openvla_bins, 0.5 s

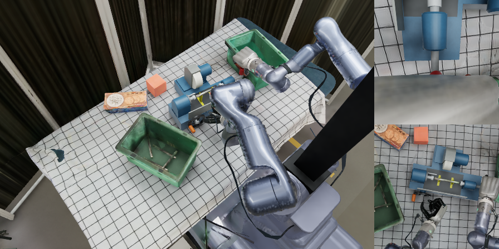R 250 -245 1240, -4 46 89, -49 -78 39, 23, tips -12 96 116, -28 116 142, -27 72 89, -41 85 76, -54 84 63. L 78 -25 1160, -81 24 53, 46 -30 84, 31, tips 1 97 115, 18 126 137, 22 85 85, 38 88 75, 62 88 84. Camera 1081, 0 -53 -85

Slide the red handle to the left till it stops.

116 134 125 128 128 128 19 128 128 128 128 128 128 128 128 128 128 128 128 128 128 128 110 151 142 109 124 175 105 128 128 129 128 128 128 128 128 128 128 128 128 128 128 128
